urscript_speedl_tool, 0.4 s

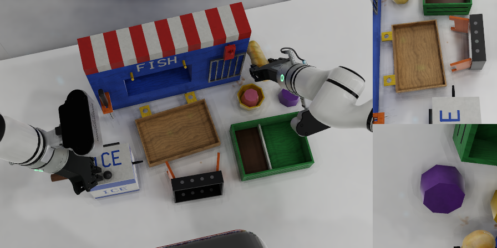R 170 984 474, -22 81 54, -93 -1 -36, 35. L -166 879 206, 30 95 2, 20 -4 -98, 9. Camera 1032, 0 95 33, 100 0 0

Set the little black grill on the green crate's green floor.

speedl(in_tool([0.110, 0.082, -0.178, 0.01, 0.11, 0.12]), a=5) # right
rq_move(157) # right
speedl(in_tool([0.220, 0.034, 0.068, -0.16, 0.30, -0.04]), a=5) # left
rq_move(77) # left
